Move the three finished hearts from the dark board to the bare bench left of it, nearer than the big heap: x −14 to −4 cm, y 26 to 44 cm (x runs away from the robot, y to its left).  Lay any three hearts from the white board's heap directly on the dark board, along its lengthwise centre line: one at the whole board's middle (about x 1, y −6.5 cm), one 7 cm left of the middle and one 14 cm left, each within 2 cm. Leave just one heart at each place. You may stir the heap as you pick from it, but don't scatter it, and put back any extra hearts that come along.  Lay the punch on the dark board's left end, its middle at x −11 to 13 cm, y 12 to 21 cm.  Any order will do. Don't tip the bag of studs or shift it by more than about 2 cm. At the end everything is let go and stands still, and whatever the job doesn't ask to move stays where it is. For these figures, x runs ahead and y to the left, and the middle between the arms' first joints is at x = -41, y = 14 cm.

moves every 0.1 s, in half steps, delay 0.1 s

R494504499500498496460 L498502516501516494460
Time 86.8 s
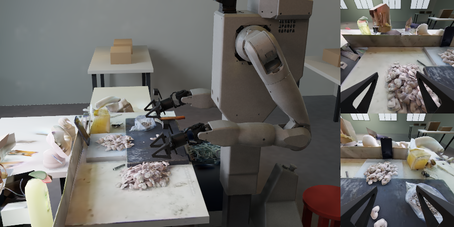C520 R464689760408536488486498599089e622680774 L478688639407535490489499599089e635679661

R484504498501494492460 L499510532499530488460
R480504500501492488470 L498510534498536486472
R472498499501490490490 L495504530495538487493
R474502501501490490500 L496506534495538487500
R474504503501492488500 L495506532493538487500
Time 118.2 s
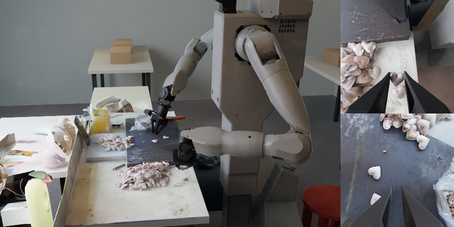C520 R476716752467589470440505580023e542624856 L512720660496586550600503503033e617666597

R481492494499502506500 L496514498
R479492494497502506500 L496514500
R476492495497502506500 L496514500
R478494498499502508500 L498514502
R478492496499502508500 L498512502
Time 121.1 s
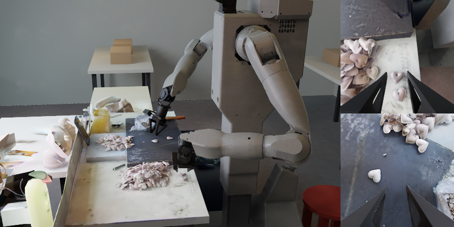C520 R475715751465588469440504580045e542624855 L512720659495586550600503504046e616667598

R487450509500482500500 L494434536
R481458510502482502500 L490458557
R479464510502484502500 L487468565502502500500
R475474509500484502500 L486476571506500501500
R468480513500484502500 L482484571
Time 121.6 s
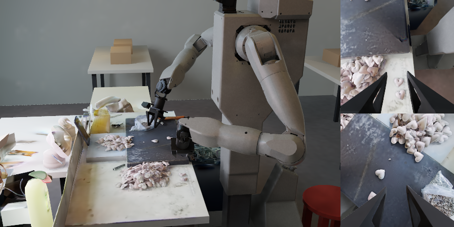C520 R473705751471588463428505569045e541618858 L510708670496586551600503503046e611669598

R464484516502484500500 L484490573504500500500
R474490513502490500500 L491492549
R473494511502490502500 L487492545
R473500509500486500500 L486494555
R466502512502484500500 L484490573502500500500
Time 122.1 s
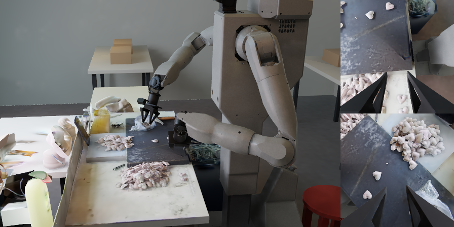C520 R466701753475588459420504559045e539616858 L507707684495585553600504503046e605675606

R473498509502492502500 L488488551
R474496501500490502500 L487492543
R474500503500484500500 L488498551502498500500
R461500508500482500500 L486496571
R469496505500490502500 L492492553
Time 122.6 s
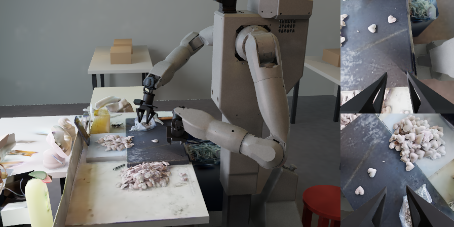C520 R460702756481588458413504549045e536615856 L505705699495584554600504503046e599679614

R472496503500490502500 L487492547
R473500505500486500500 L484494553502498498500
R467502507500482498500e471492487 L481494568
R471496505500490502500e479490492 L490490553
R466490500500490504500 L489492549
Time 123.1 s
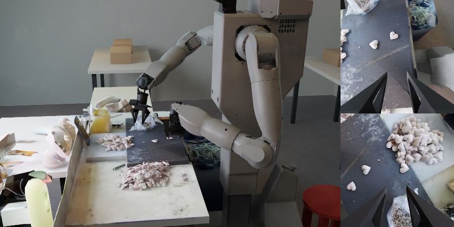C520 R454703758487589456408505538045e532615854 L502704714495582557600504503046e593683624

R462492500500486502500 L486496553502498500500e486516557
R461502504500482500500 L481496566e482518571
R462512500500482502500 L491494586506502499500
R466514496500482502500 L496500578506502499500
R475516493500486500500 L486502555
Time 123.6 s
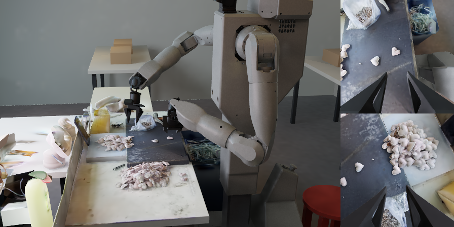C520 R446704759491588454403504525045e526614851 L500703730495581558600504502046e589687637

R485518486498492500500 L488514535
R494518485 L493522525e511506545
R501518488 L498522520e517506544
R501516492 L506516523
R503514494 L508512517
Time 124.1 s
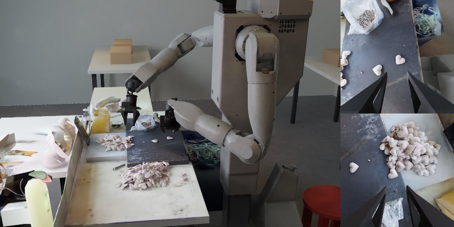C520 R442706757494588453402504520045e522616848 L496706737493581558600506504046e588688647

R500514496 L503512508
R501512494 L501516506e514502524
R501512494 L503516508e517502526
R501512492e501516494 L505514513
R503512492e503516494 L507512511
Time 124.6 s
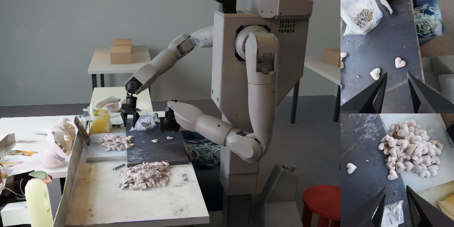C520 R442709756494588453402504520045e521618847 L496709739493581558600506504046e590689651

R506514497 L504510504
R506510499 L504506500
L504502500
L504502500
L504502500
L504502500
hold
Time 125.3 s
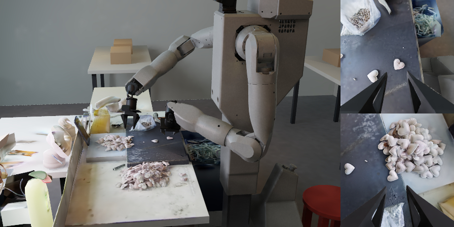C520 R442710755493588453402503520045e522620846 L497710740494581558600505504046e590689652

hold
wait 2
R507514487 L501514510502506498500
R513524477 L502528518502510498500
R516524478 L500526516500508500500
R516524480 L501520512498506500500
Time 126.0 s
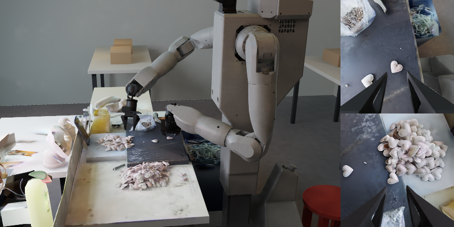C520 R443712753493588452402503520045e521621845 L498715742498581559600503500046e590689653

R507522487 L495516510
R503520486 L493512511
R503518488 L497512510
R505514490 L499510508500502500500
R503514492 L499510506
